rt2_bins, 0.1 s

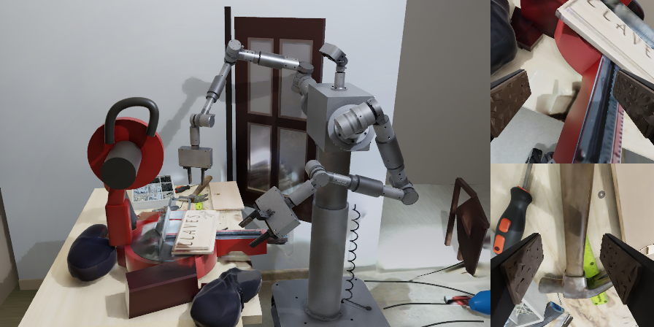R 538 -201 65, 1 -1 -100, -95 31 -1, 52. L 366 436 132, 78 -1 -63, 31 -87 39, 78. Camera 512 1712 847, -10 -93 -34, -99 10 0

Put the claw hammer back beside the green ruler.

1 128 128 128 128 128 128 86 128 128 128 128 128 128 0
